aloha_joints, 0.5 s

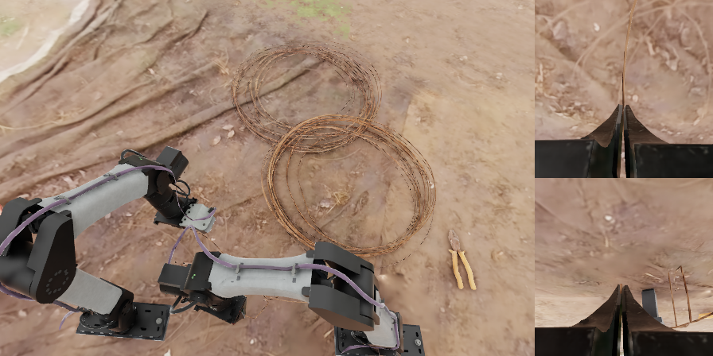R joints 83 120 90 -65 -1 12, 28 29 363, -3 -7 -100, 94 -33 -1, 1. L joints -18 87 55 -57 19 88, 234 214 383, -7 -31 -95, -96 27 -1, 2. Camera -102 -26 1157, 55 2 -84, 7 -100 3
[-0.306, 1.521, 0.968, -0.993, 0.325, 1.534, 0.02, 1.456, 2.087, 1.570, -1.127, -0.024, 0.218, 0.01]

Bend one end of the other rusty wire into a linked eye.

[-0.253, 1.312, 0.797, -0.979, 0.320, 1.309, 0.00, 1.291, 2.046, 1.497, -1.092, -0.070, 0.797, 0.00]
